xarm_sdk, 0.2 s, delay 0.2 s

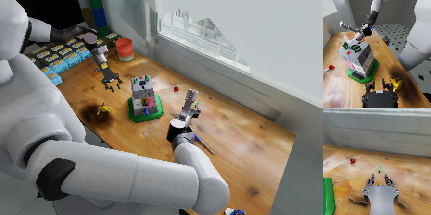R 562 -189 38, 88 23 -41, 26 -96 2, 41. L 341 156 110, -14 -76 -64, -98 18 1, 29. Camera 49 -447 735, 45 43 -78, 69 -73 0
right.set_servo_cartesian([561.8, -188.6, 38.3, 177.3, -65.5, 17.8])
right.set_gripper_position(491)
left.set_servo_cartesian([340.9, 156.0, 109.7, 179.2, -50.3, -99.8])
left.set_gripper_position(347)

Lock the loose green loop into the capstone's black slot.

right.set_servo_cartesian([563.3, -189.9, 31.6, 180.7, -65.9, 13.2])
right.set_gripper_position(502)
left.set_servo_cartesian([340.8, 156.2, 109.6, 179.2, -50.3, -99.8])
left.set_gripper_position(349)
